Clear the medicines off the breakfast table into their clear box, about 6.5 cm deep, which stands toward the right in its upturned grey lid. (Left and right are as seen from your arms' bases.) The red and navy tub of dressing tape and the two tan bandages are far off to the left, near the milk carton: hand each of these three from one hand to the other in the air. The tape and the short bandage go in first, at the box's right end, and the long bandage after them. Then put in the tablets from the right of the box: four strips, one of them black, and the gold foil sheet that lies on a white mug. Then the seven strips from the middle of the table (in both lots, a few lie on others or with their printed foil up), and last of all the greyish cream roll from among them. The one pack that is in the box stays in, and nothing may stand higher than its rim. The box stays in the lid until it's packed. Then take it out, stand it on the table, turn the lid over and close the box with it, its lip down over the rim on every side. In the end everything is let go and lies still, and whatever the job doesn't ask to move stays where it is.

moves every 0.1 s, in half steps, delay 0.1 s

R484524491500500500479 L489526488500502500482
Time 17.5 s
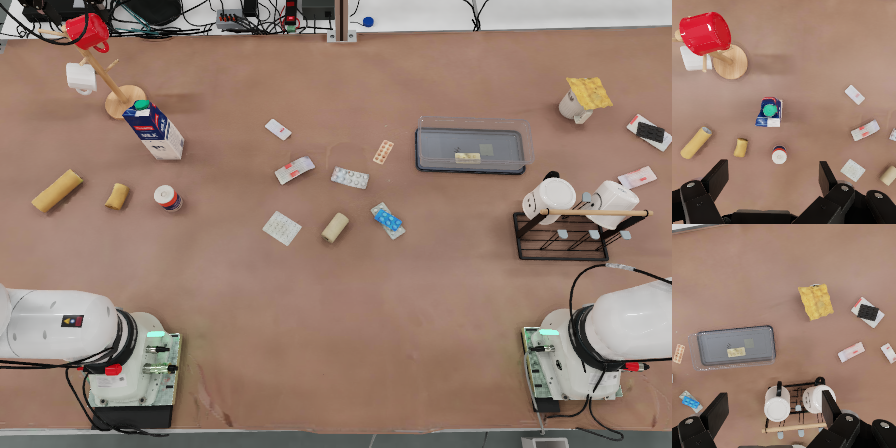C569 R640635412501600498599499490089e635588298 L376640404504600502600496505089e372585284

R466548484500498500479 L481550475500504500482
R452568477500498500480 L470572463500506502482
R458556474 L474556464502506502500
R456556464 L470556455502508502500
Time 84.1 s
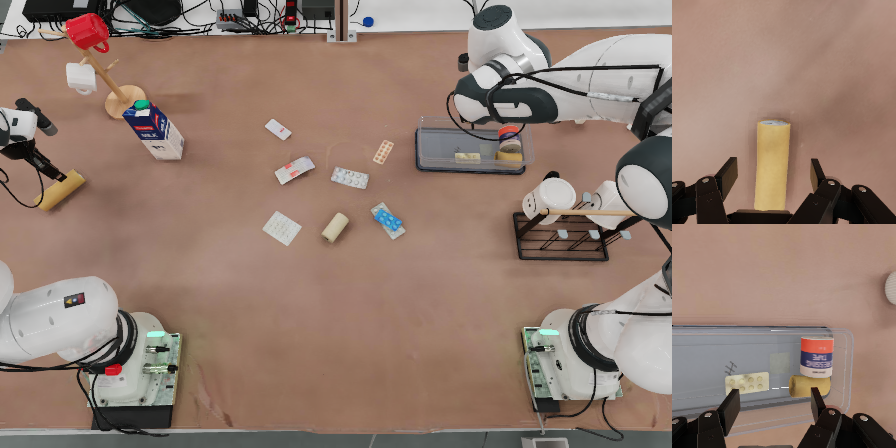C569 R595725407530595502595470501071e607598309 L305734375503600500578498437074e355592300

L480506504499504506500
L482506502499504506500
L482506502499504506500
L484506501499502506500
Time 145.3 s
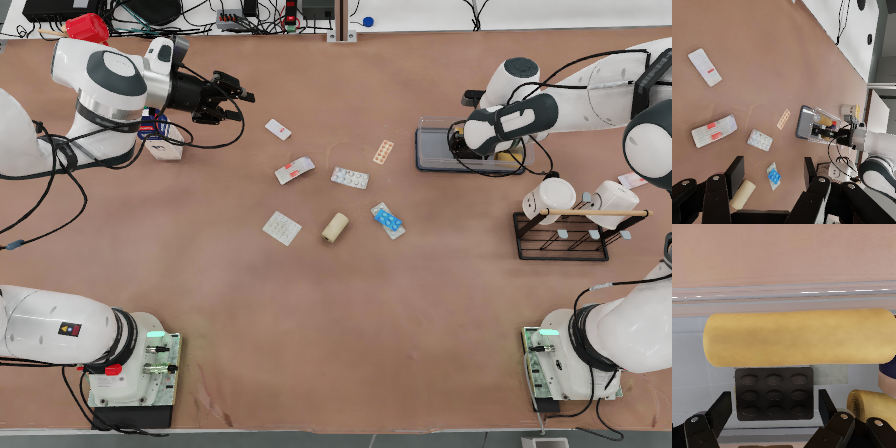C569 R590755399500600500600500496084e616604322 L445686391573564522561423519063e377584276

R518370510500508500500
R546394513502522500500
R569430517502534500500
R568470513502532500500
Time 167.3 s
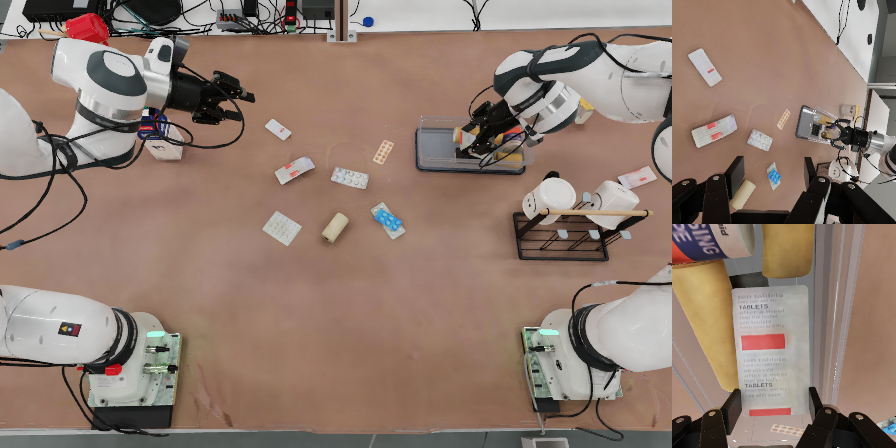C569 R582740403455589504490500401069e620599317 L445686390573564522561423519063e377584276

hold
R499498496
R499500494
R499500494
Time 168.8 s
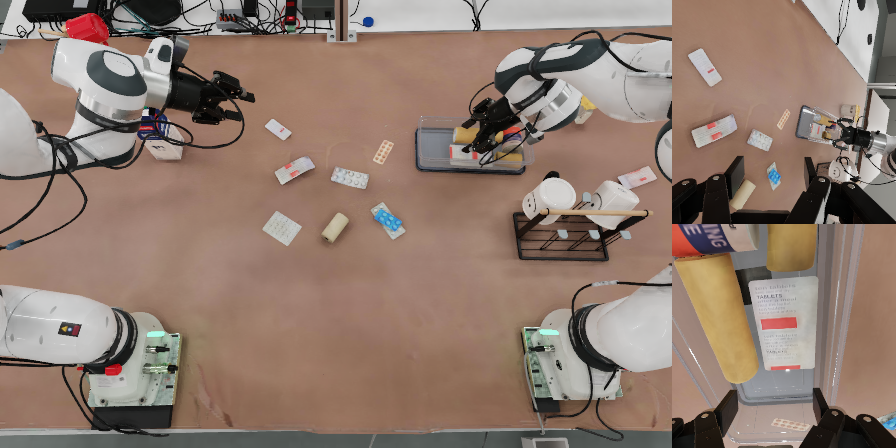C569 R581736404454589505491500400074e621597314 L445686391573564522561423519063e377584276

R575414487498496490500
R595450474498494488500
R606484468495492487500
R586500472495494487500
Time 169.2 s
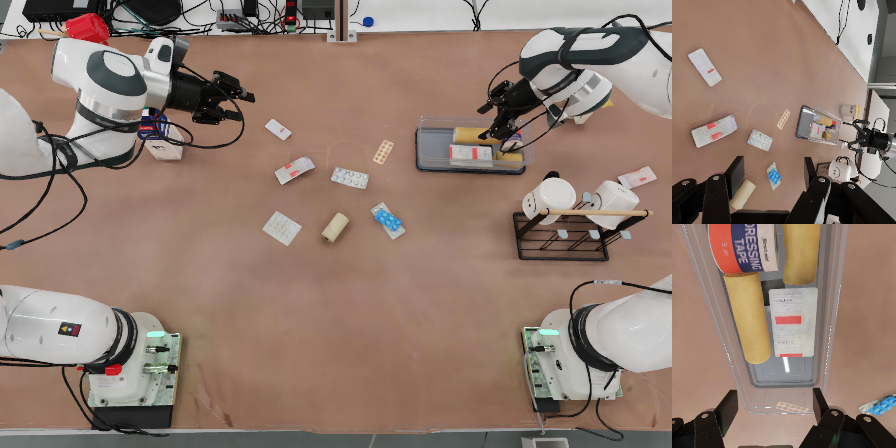C569 R590724404456590505493502400074e625592307 L445686391573564522561423519063e377584276

R589504474497492486500
R591502477499488486500
R603498475499486486500
R587494478500488490500
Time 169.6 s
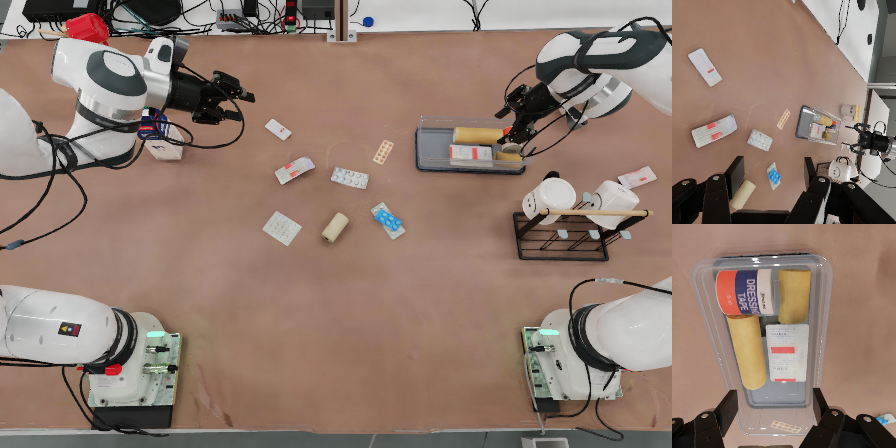C569 R600725402461592503495502400074e628591305 L445686391573564522561423519063e377584276

R589490478500490490500
R593490477500488488500
R603490473499488486500
R585490476500490488500
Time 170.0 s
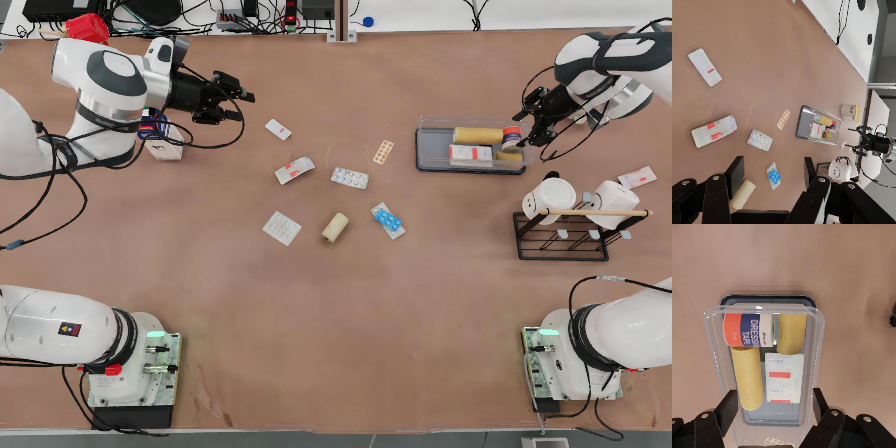C569 R613725399465594502500502400074e631590303 L445686391573564522561423519063e377584276

R589490476500490490500
R593492475500488488500
R605492474499486486500
R587492478500488488500
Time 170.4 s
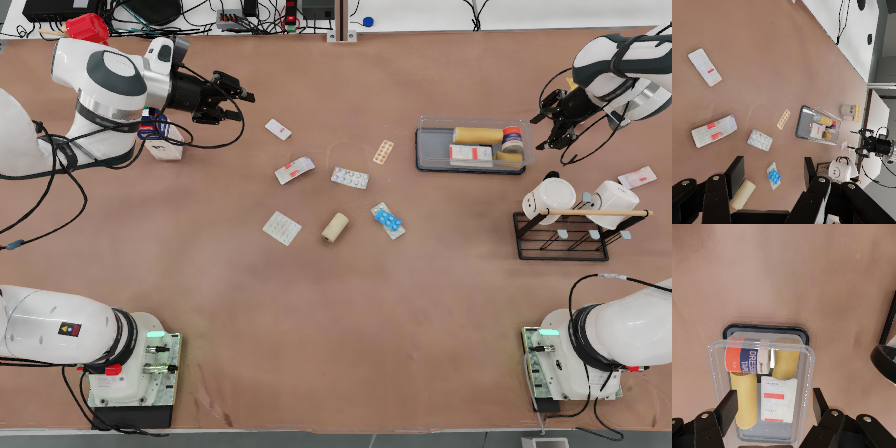C569 R623725397468595501504503400074e633590302 L445686391573564522561423519063e377584276

R589490478500490488500
R593490477500488488500
R603492475499488486500
R585490478498490488500
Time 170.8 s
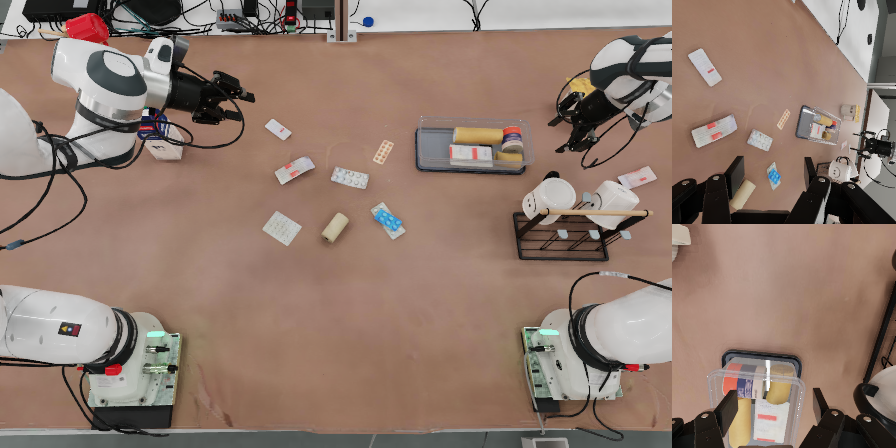C569 R635725395473596501509503400074e635589301 L445686391573564522561423519063e377584276

R589490476500490488500
R593490477500488488500
R603490475499486486500
R587490478500490488500
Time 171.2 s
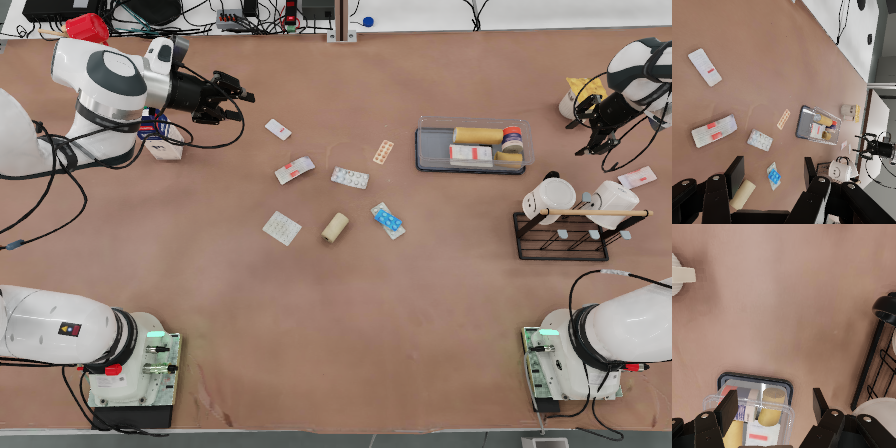C569 R649725393478597500514503401074e637589300 L445686391573564522561423519063e377584276

R589494478500490488500
R593496477500488488500
R603500475499486486500
R590500480500490488500
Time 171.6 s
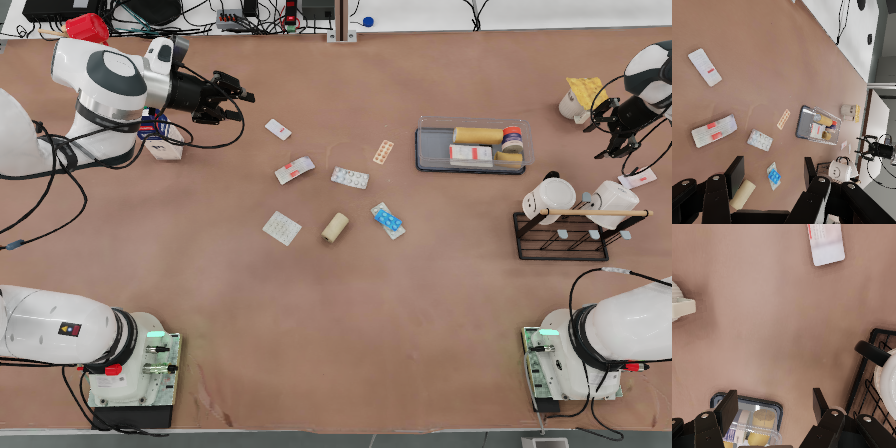C569 R660725390481598500518503402074e639589300 L445686391573564522561423519063e377584276

R592508481499490486500
R596514482499488484500
R609522482498488482500
R593524487499490484500
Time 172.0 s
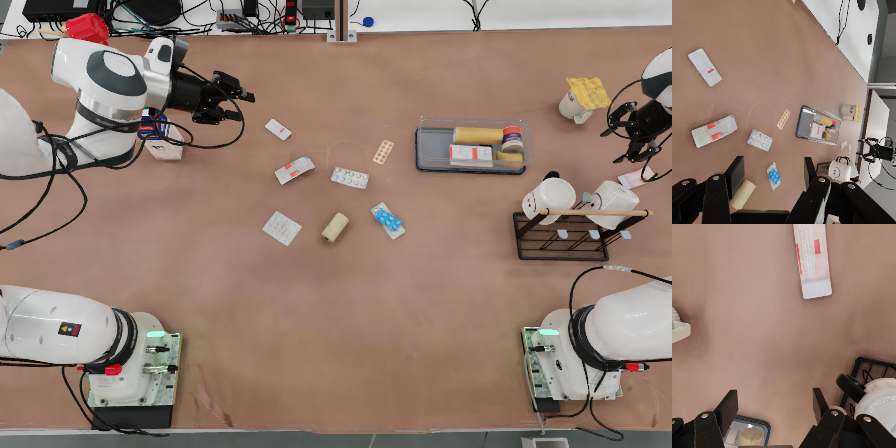C569 R671726387485599500523503403074e641589300 L445686391573564522561423519063e377584276

R597532486499490484500
R602538487498488482500
R608540488498488480500
R596536490496490482500
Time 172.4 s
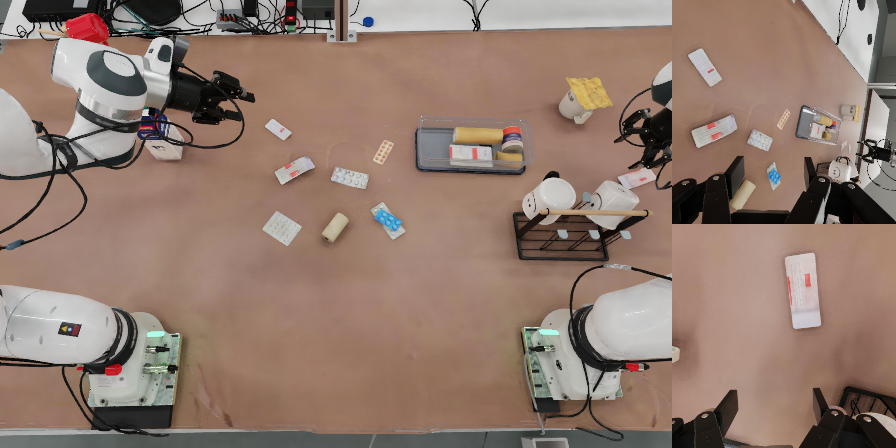C569 R682729385489599501527504404074e643590302 L445686391573564522561423519063e377584276

R589532494497490484500
R581526498497490486500
R576522503497490486500
R572520504497492486500
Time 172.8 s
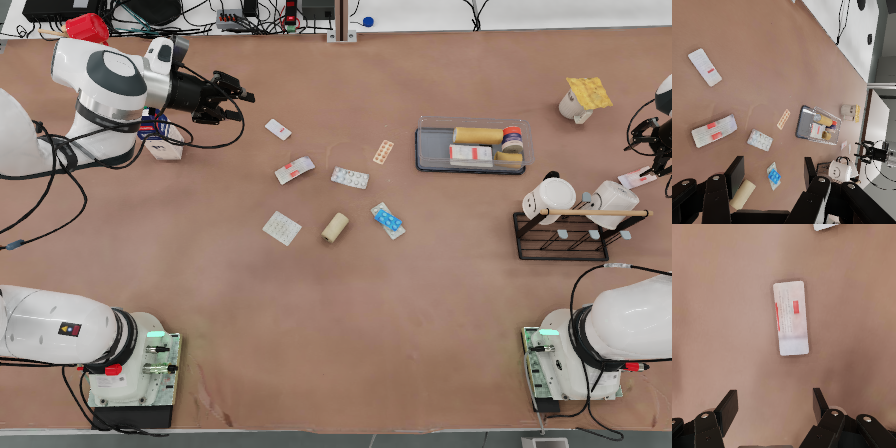C569 R690734382493600500530502405074e644592306 L445686391573564522561423519063e377584276

R564518505498494488500
R558516504498494488500
R554512505498494490500
R552512506498494490500
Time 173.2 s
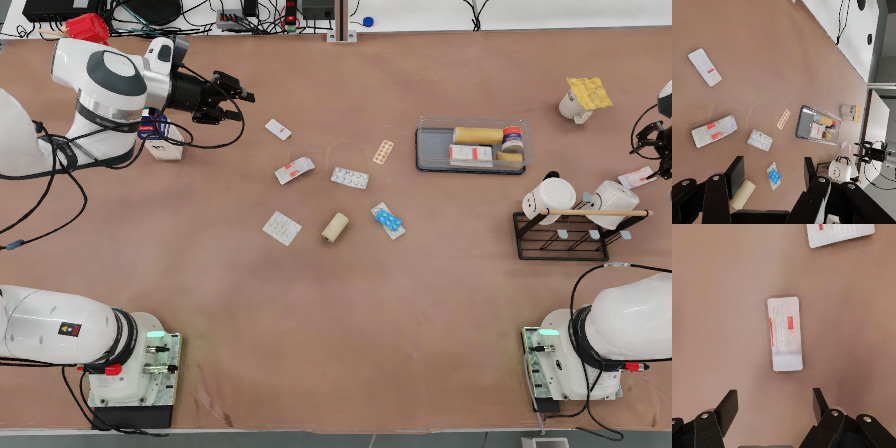C569 R695736382495600500532502405074e645593308 L445686391573564522561423519063e377584276

R552510506498494490500
R553510508498496490500
R546510507498496490500
R540508508498496492500
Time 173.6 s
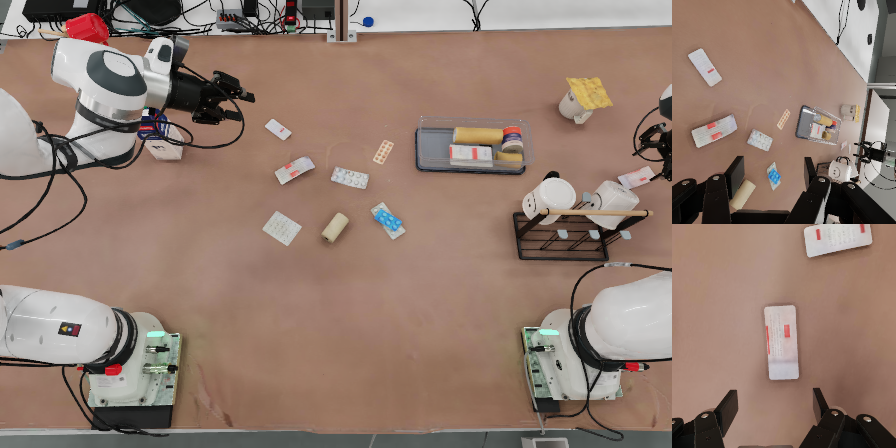C569 R698737381497600500533501406074e646594309 L445686391573564522561423519063e377584276

R537506509498496492500
R535504509498498492500
R533504510498498492500
R533504510499498494500
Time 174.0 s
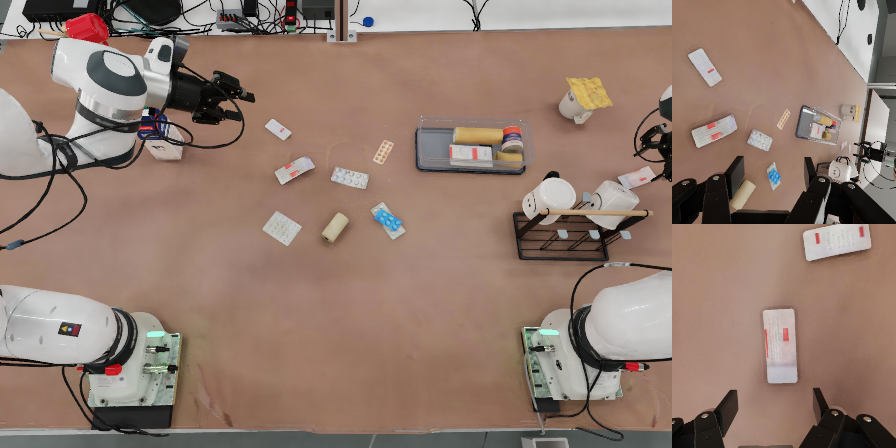C569 R699737381497600500534501406074e646594310 L445686391573564522561423519063e377584276

R530504506497498495500
R523504503
R513502502
hold
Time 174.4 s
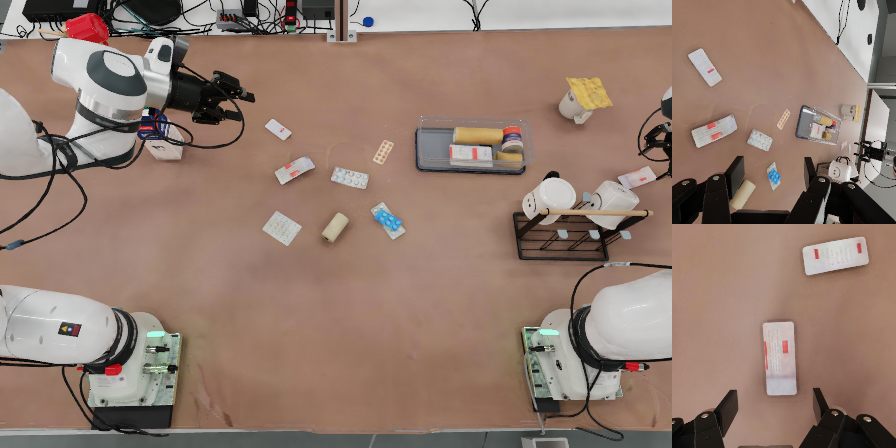C569 R703738382500600500534500406074e646595312 L445686391573564522561423519063e377584276

R496498499
R493496497
R493496497
R493496497
R493496497
R493496497
R493496497
R494496499
R494496499
R494496499
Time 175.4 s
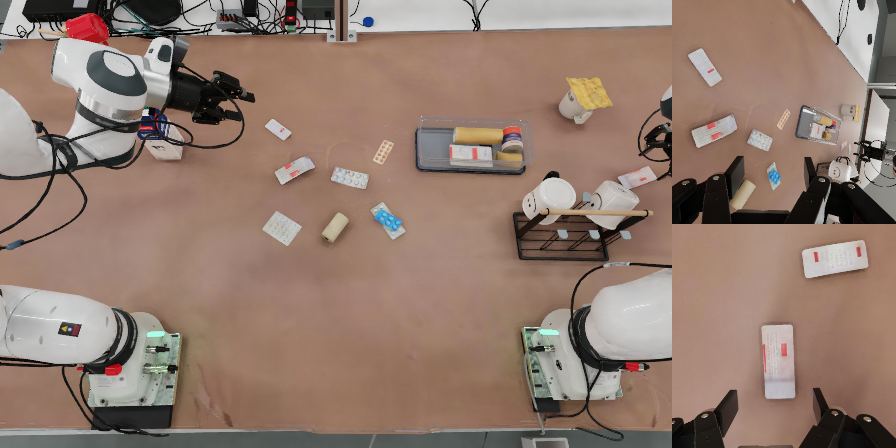C569 R704738382500600499535499406074e647596312 L445686391573564522561423519063e377584276

R494496501
R494496501
R496496499
R496498499
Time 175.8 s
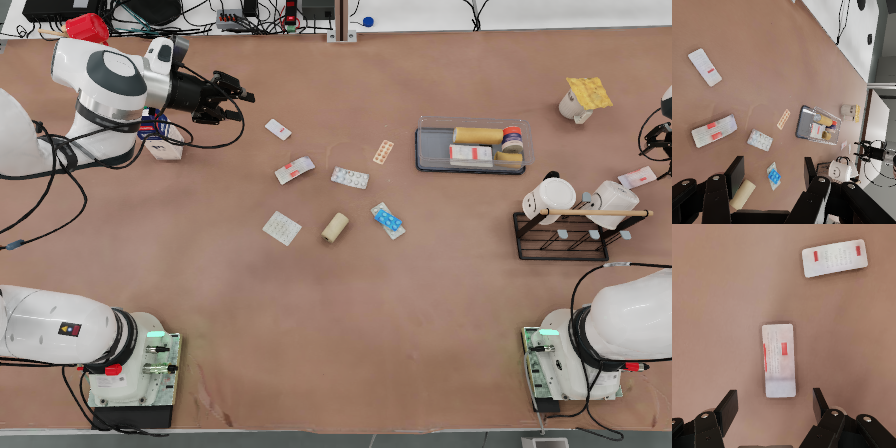C569 R703738382500600499534499406074e646595312 L445686391573564522561423519063e377584276

hold
hold
R497502496
R499502496
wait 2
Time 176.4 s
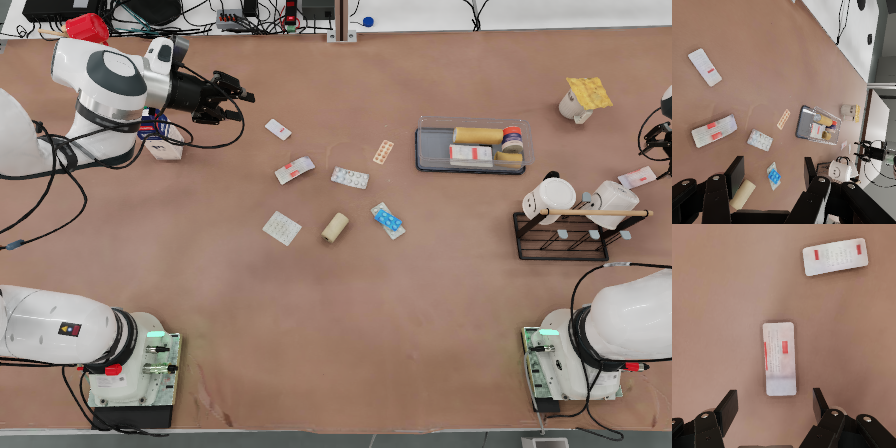C569 R703738382500600499535499406074e646595312 L445686391573564522561423519063e377584276

hold
hold
hold
R511526504502498500488
R519550504502498500487
